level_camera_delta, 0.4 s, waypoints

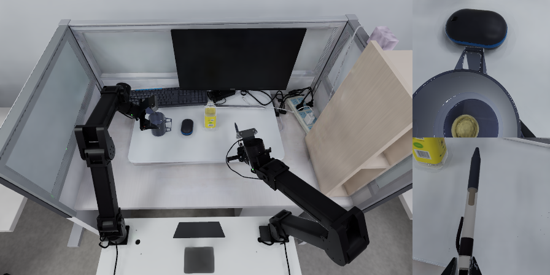R 147 795 488, -18 63 76, 97 0 24, 10. L -232 818 649, 67 73 12, 17 0 -99, 75. Camera 950, 0 83 56, 100 0 0

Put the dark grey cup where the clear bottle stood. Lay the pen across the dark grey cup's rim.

R425485505500478500490 L509508497498502491513
